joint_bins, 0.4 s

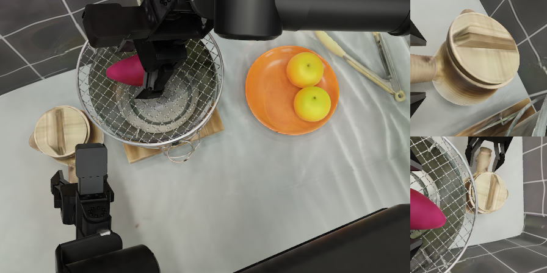R joints -67 -25 73 -104 -38 62 35, 417 81 201, 0 56 -83, 100 0 0, 79. L joints 28 9 -15 -141 -35 74 -10, 304 253 72, 61 20 -77, -20 -90 -40, 57. Camera 165 44 841, 17 -6 -98, -34 -94 0

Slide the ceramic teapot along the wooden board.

141 98 104 101 112 113 124 189 128 128 128 128 128 128 128 133
